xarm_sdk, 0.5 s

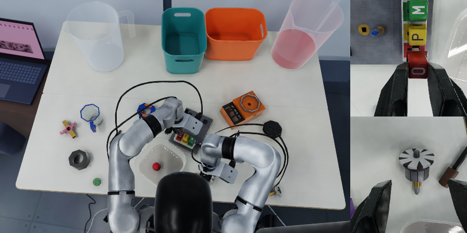R 186 -99 64, -9 -11 -99, -92 39 4, 55. L 327 8 101, -7 -16 -99, -91 41 0, 17. Camera -16 21 990, 41 1 -91, 5 -100 1
right.set_servo_cartesian([185.8, -99.4, 64.2, 177.4, -8.1, -112.4])
right.set_gripper_position(566)
left.set_servo_cartesian([326.5, 7.8, 100.7, -179.8, -9.8, -114.3])
left.set_gripper_position(171)

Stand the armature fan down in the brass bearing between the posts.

right.set_servo_cartesian([185.8, -99.5, 64.2, 177.3, -8.1, -112.4])
right.set_gripper_position(582)
left.set_servo_cartesian([324.8, 8.5, 96.9, -180.3, -10.0, -113.7])
left.set_gripper_position(4)
